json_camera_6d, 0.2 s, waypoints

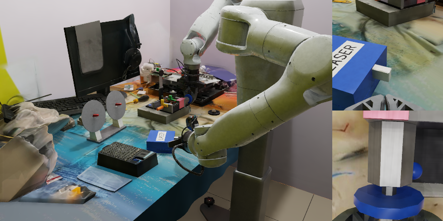R 118 -49 1415, -2 94 34, -80 -22 56, 11. L 59 104 1007, -22 6 97, 97 -9 22, 0. Camera 522, -1 -93 -36
{"right": {"position": [0.118, -0.049, 1.415], "rotation": [-0.605, 0.264, -0.752, -0.796, -0.222, 0.563], "gripper": 0.011}, "left": {"position": [0.059, 0.104, 1.007], "rotation": [-0.105, -0.994, 0.039, 0.971, -0.094, 0.221], "gripper": 0.000}}

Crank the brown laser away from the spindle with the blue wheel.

{"right": {"position": [0.107, -0.061, 1.420], "rotation": [-0.604, 0.262, -0.753, -0.797, -0.230, 0.559], "gripper": 0.008}, "left": {"position": [0.059, 0.105, 1.006], "rotation": [-0.108, -0.993, 0.039, 0.972, -0.097, 0.213], "gripper": 0.000}}
